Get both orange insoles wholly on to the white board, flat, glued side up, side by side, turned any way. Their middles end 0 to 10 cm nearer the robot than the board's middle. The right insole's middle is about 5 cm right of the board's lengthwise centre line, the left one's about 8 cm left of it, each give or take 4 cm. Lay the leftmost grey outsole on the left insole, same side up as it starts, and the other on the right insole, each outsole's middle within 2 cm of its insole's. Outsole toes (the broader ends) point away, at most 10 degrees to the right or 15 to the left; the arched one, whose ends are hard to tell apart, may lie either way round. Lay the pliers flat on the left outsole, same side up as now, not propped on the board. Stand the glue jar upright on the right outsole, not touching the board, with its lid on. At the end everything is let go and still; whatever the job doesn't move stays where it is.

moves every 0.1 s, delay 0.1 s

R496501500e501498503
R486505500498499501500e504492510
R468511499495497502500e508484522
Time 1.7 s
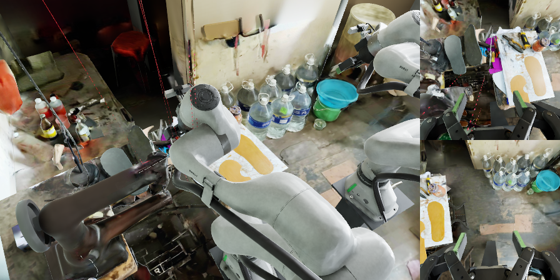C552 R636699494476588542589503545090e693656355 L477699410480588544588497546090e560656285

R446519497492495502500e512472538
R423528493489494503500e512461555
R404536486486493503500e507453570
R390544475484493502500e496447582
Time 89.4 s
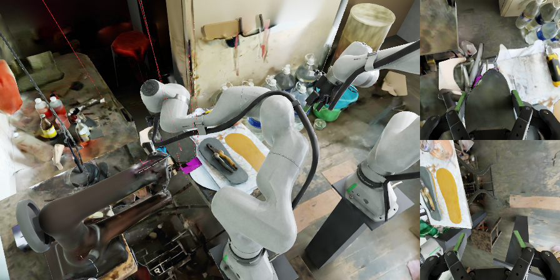C552 R612753486461591486580541543090e688631408 L449770483503594534593485535085e556691413

L535501495496499506490
L525501497497499506490
L528500497497499506490
L529501496497498506490
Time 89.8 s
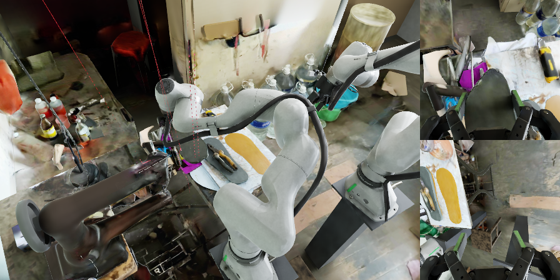C552 R612753486461591486580541543090e688631408 L460771482501595532593487535085e566691409

L534501496496498507490
L524501497497499506490
L526501498497499507490
L527501497497499507490
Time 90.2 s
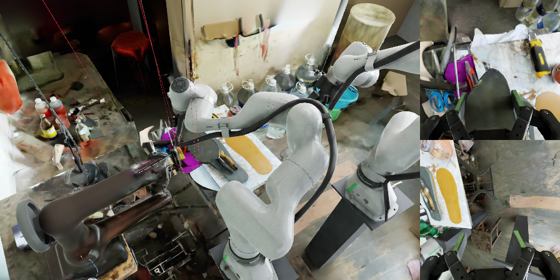C552 R612753486461591486580541543090e688631408 L472771481499596529593490536085e575690403

L531501497496499508490
L522500498497499508490
L524500499497499509490
L525501498497499509490
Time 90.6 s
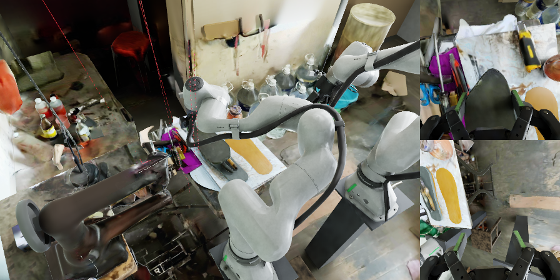C552 R612753486461591486580541543090e688631408 L484772480498597526593492537085e583690397

L530502498496499509490
L520501500497499509490
L522502501497499509490
L523502501498499509490e521517478
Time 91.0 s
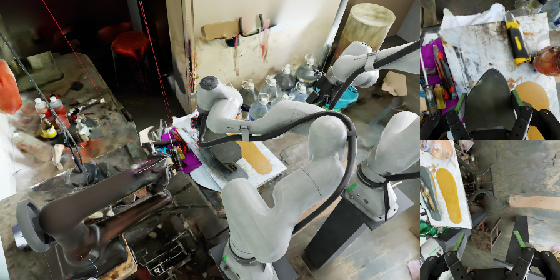C552 R612753486461591486580541543090e688631408 L495773479496597523592495538085e590691389

L529504502497499509490e522516476
L520503503498499509490
L523506504499500508490
L525509505499500507490
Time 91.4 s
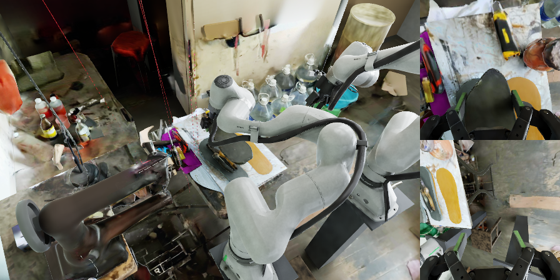C552 R612753486461591486580541543090e688631408 L506773479493598520592499538085e595692383

L530512506499499507490
L520509506499499508490
L522511509500500508490
L524513511501500508490e511517486
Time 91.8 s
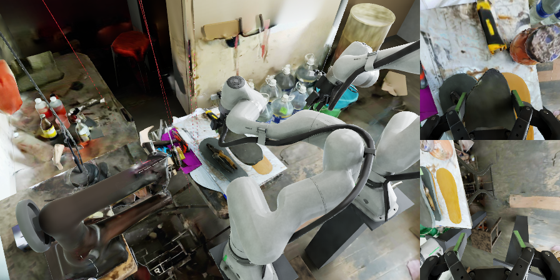C552 R612753486461591486580541543090e688631408 L517775478493598518592500539085e599693377

L529516513501500507490e510516486
L521513513501500506490
L521517513501501506490
L517520514501501505490
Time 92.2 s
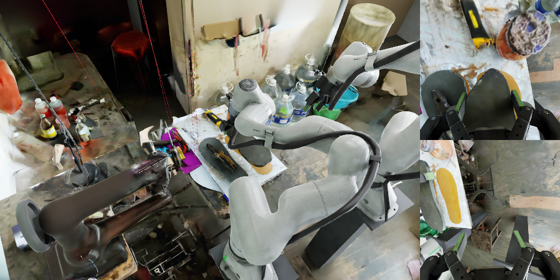C552 R612753486461591486580541543090e688631408 L527779479491598518592502539085e602694372

L516523515501500505490
L510519514501500505490
L503519514502500505490e501516504
L497519514502501505490e500516506
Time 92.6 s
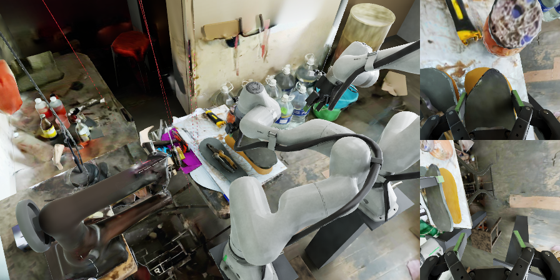C552 R612753486461591486580541543090e688631408 L533784479490598516592502539085e603695371

L495520513502501505490
L495519514502500504490
L495517515503500503490
L494516516503500503490
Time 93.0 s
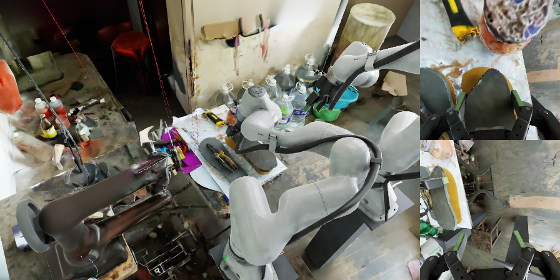C552 R612753486461591486580541543090e688631408 L533788478488598516592505539085e603696370

L494515517504500502490
L494516517504500502490e497513511
L494515517504500502490e497513511
L495513517503501502490
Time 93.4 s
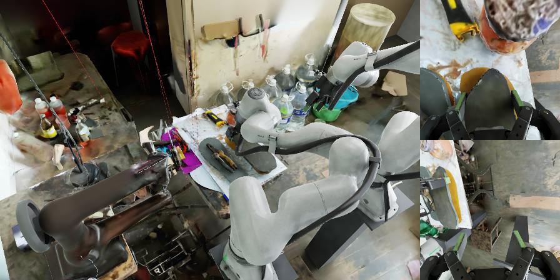C552 R612753486461591486580541543090e688631408 L533791478488598516592505539085e603696371

L497509517503501501490
L498506517504501501490
L497505517504501501490
L497505516504501501490
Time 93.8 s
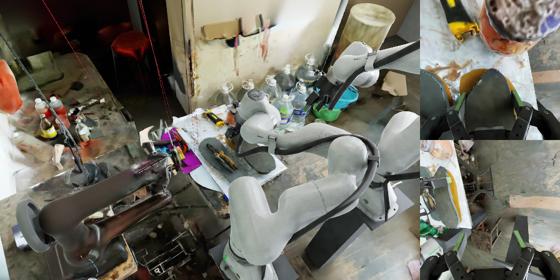C552 R612753486461591486580541543090e688631408 L533793479487598515592506539085e602697372

L498506516503501501490
L498506516503501501490
L498506516503501501490
L497506515503500501490
L497506515503500501490
L496505514503500501490
L496505512503500502490
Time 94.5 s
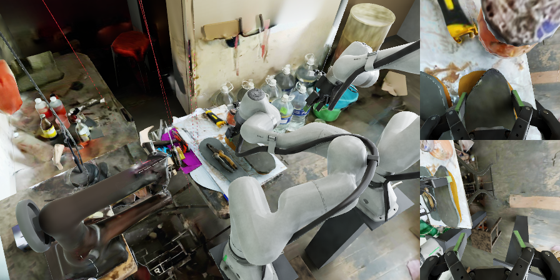C552 R612753486461591486580541543090e688631408 L533793480488598516592505539085e602697373

L497504511503500502490
L497504510503501502490
L498504510503501502490
L498504510503501501490
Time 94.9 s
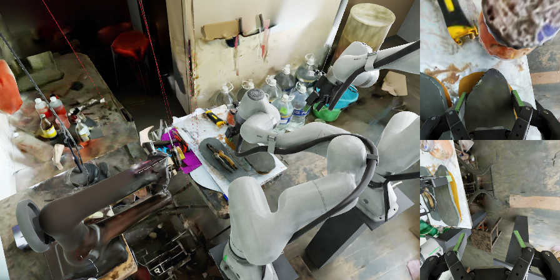C552 R612753486461591486580541543090e688631408 L533793480488598516592505539085e602697373

L498504510
L497504509
L497504509
L497504509
L497504509
L497504509
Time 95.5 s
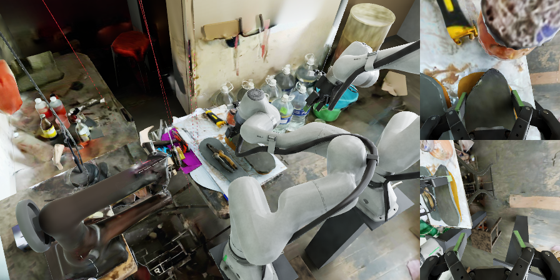C552 R612753486461591486580541543090e688631408 L533793480488598517592505539085e602697373

L496504508
L496503506
L496502504
L498500502
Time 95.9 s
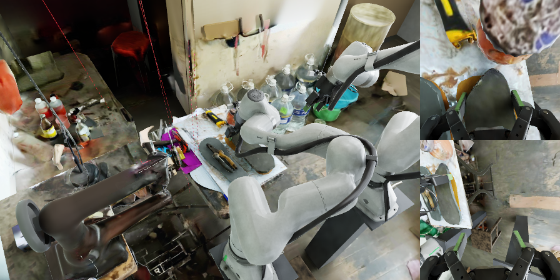C552 R612753486461591486580541543090e688631408 L532794482487597519592505539085e602699373

hold
hold
hold
hold
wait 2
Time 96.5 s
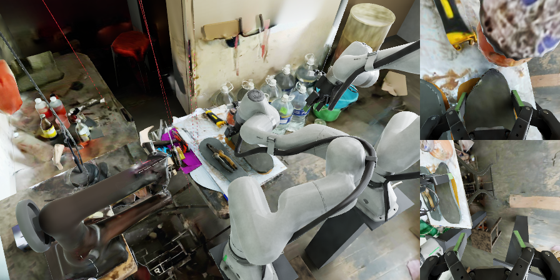C552 R612753486461591486580541543090e688631408 L532794483486597519592506539085e602700374

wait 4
L501500499
L501502499
L502504498
L502506498
L502506497
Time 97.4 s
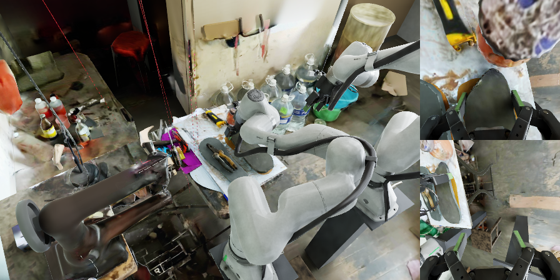C552 R612753486461591486580541543090e688631408 L532794483487597519592505538085e602700374

L501506497
L501505497499499501514
L500505498499499501506
L500504498499499501506e499496501
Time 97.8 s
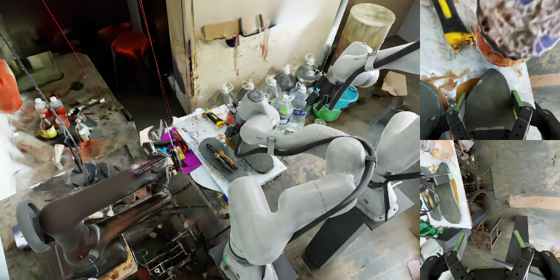C552 R612753486461591486580541543090e688631408 L532795483487597519592505538086e602700374

L500504498e499496501
L499497501
L499491503
L498483505
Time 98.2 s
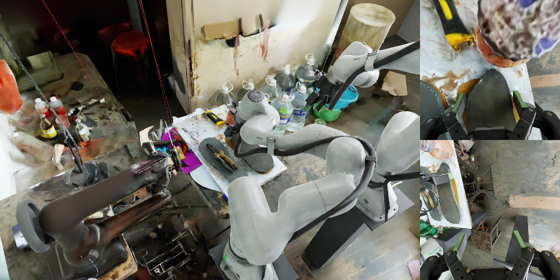C552 R612753486461591486580541543090e688631408 L532794483486597520592505538090e602700374

L497477505
L499461500497499499500
L502446494496499498500
L505434490494497497500
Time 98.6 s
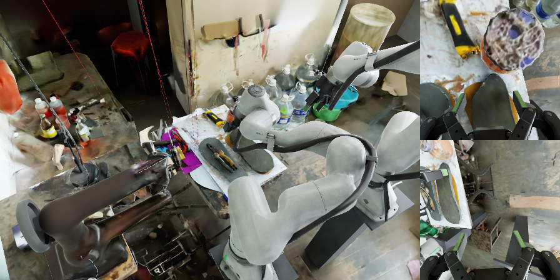C552 R612753486461591486580541543090e688631408 L530786486485596521592506538090e602698374

L508428488492496495500
L507434499489493493500
L504441513487492492500
L499461529487491492500
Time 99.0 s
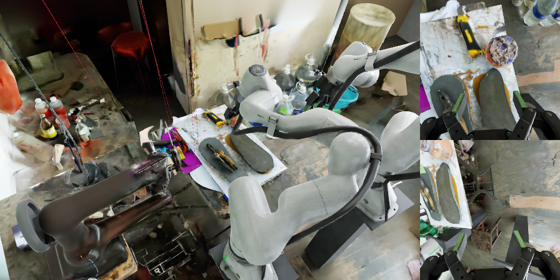C552 R612753486461591486580541543090e688631408 L531765486487598516592506538090e600689374

L493476541487492493500
L490488543488492495500
L492495533490493497500
L495505525492494498500
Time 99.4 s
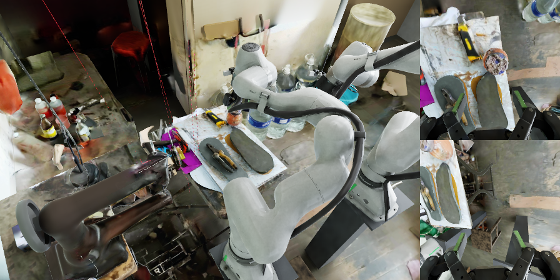C552 R612753486461591486580541543090e688631408 L530757497494600506591503542090e590684386

L499511517494495499500
L501514512495496500500
L500513509495496501500
L499510507495496501500
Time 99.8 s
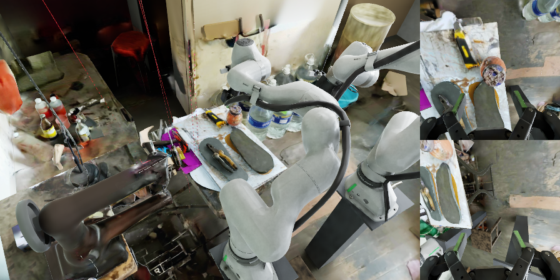C552 R612753486461591486580541543090e688631408 L529760503497600502590502543090e584685394

L496508506496496502500
L495507506496496502500
L494507505496496503500
L494508505496496503500
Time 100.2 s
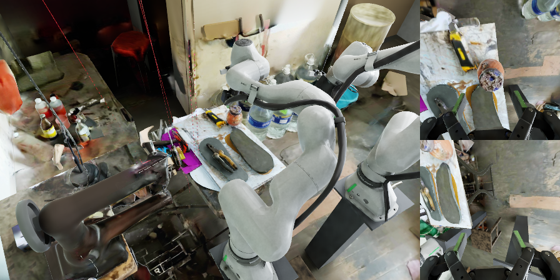C552 R612753486461591486580541543090e688631408 L530763506498600501590501544090e581686397

L494508505496496503500
L494506503496496503500
L494504501497496503500
L495502500497496504500
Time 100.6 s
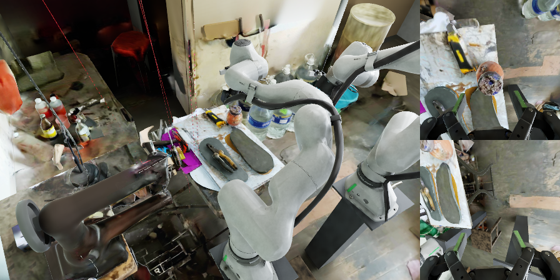C552 R612753486461591486580541543090e688631408 L529765507499600500590501544090e580686398

L496501499497496504500
L496501499497496504500
L495501499497497504500
L495501498497497504500
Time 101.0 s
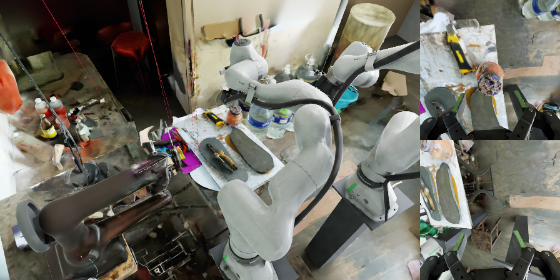C552 R612753486461591486580541543090e688631408 L530765508499600500590501544090e579687399

L495501498497497503500
L494501498497497503500
L494501498497497503500
L494501498497497503500
L495501498497497504500
L495501498497497504500
L496500499498497503500
L496500499498497503500
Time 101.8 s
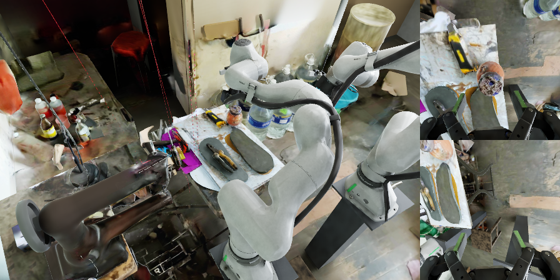C552 R612753486461591486580541543090e688631408 L529765507498600499589502545090e579687399

L495500499498497503500
L496500499498497503500
L498514500498497503500
L500528501498498503500
L499527501498498503500
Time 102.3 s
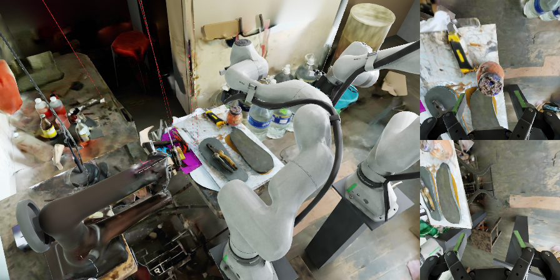C552 R612753486461591486580541543090e688631408 L530766507498600499589502545090e579687399

L498531504499498503500
L499529506501497503500
L500526508502497502500
L500523508502497501500
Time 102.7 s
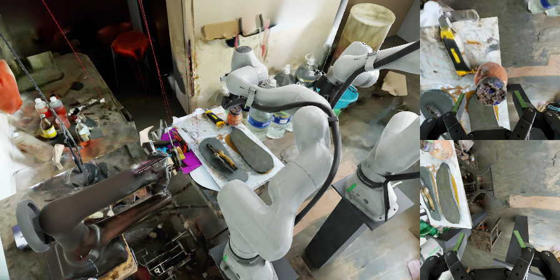C552 R612753486461591486580541543090e688631408 L530775506497600496589504545090e580691400

L500520507502497501500
L499513507502497501500
L499511507502497501500
L500510507502497501500
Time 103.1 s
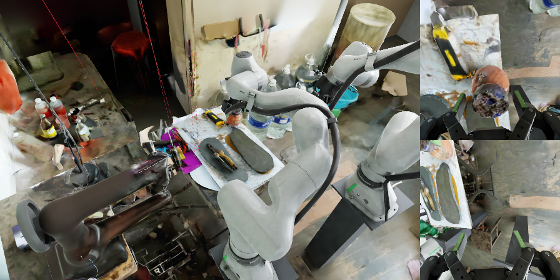C552 R612753486461591486580541543090e688631408 L530780506496600496589505545090e580694400

L500510508502498501500
L500511507502498501500
L500512507502498501500
L500512507502497500500
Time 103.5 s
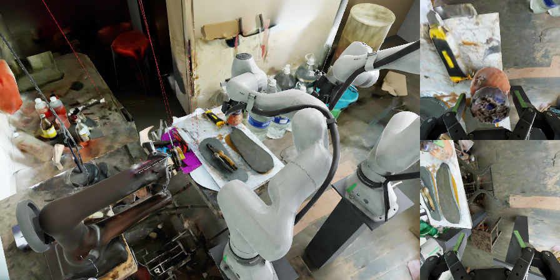C552 R612753486461591486580541543090e688631408 L530783506496600496589505545090e580695400

L500510507502497500500
L499507507502498501500
L499504507502498501500
L500502507
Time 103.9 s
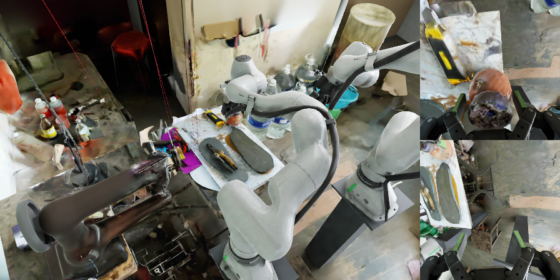C552 R612753486461591486580541543090e688631408 L530785506496600496589505545090e580696401

L500502507
L500502507502498500500
L500502507502498500500
L500502507502498500500
L500502507
L501502506
L500502505
L500502504
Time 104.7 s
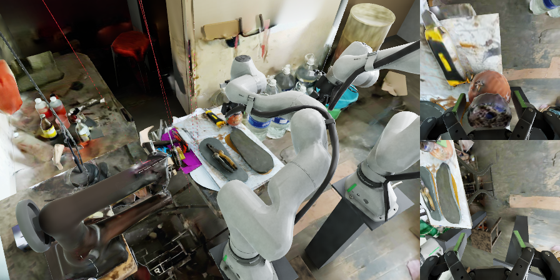C552 R612753486461591486580541543090e688631408 L530785507497600497589504545090e580696401

L500501503
L500501503
L500501502
L500501502
L500501502
L500501502
L500501502
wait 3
